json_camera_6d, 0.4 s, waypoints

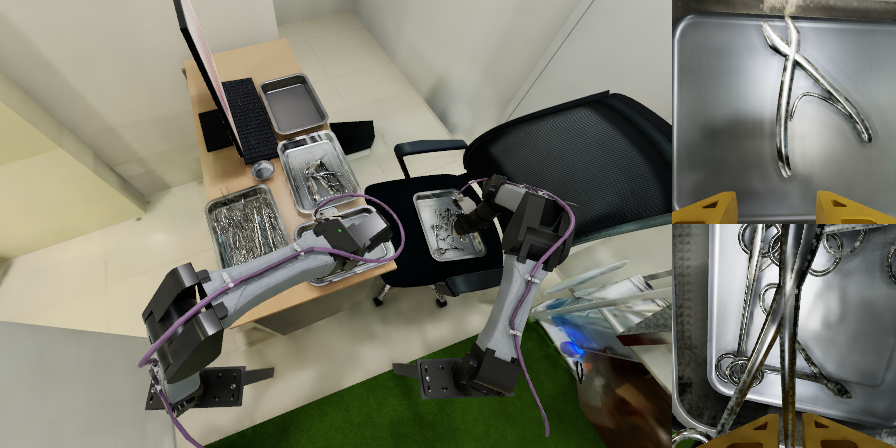R 437 24 951, -15 43 89, 95 -17 24, 5. L -3 61 686, -11 1 99, 93 -34 10, 28. Camera 736, 0 -45 -89
{"right": {"position": [0.437, 0.024, 0.951], "rotation": [-0.256, -0.888, 0.381, 0.955, -0.171, 0.243], "gripper": 0.005}, "left": {"position": [-0.003, 0.061, 0.686], "rotation": [-0.344, -0.939, -0.032, 0.933, -0.345, 0.105], "gripper": 0.028}}

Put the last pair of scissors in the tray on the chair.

{"right": {"position": [0.443, 0.040, 0.994], "rotation": [-0.247, -0.895, 0.372, 0.960, -0.175, 0.217], "gripper": 0.001}, "left": {"position": [-0.002, 0.065, 0.695], "rotation": [-0.323, -0.943, -0.079, 0.925, -0.332, 0.185], "gripper": 0.029}}
